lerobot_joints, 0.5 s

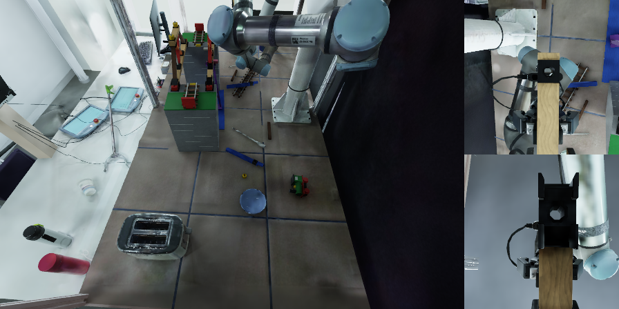R joints 25 -44 88 61 61 -147, 414 -113 607, 34 29 89, -93 -4 37, 31. L joints -63 -190 -77 -16 -155 237, 442 -81 683, -35 -29 -89, 93 5 -38, 34. Camera 384 1118 1019, 2 -57 -82, -100 -5 1
{"right_j1.pos": 24.6, "right_j2.pos": -44.3, "right_j3.pos": 87.8, "right_j4.pos": 61.1, "right_j5.pos": 61.0, "right_j6.pos": -146.8, "right_grip.pos": 35, "left_j1.pos": -62.7, "left_j2.pos": -190.2, "left_j3.pos": -76.8, "left_j4.pos": -16.4, "left_j5.pos": -154.8, "left_j6.pos": 236.7, "left_grip.pos": 38}

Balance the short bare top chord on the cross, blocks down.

{"right_j1.pos": 24.6, "right_j2.pos": -44.3, "right_j3.pos": 87.8, "right_j4.pos": 61.1, "right_j5.pos": 61.0, "right_j6.pos": -146.8, "right_grip.pos": 0, "left_j1.pos": -61.4, "left_j2.pos": -187.5, "left_j3.pos": -80.3, "left_j4.pos": -19.2, "left_j5.pos": -154.6, "left_j6.pos": 233.6, "left_grip.pos": 57}
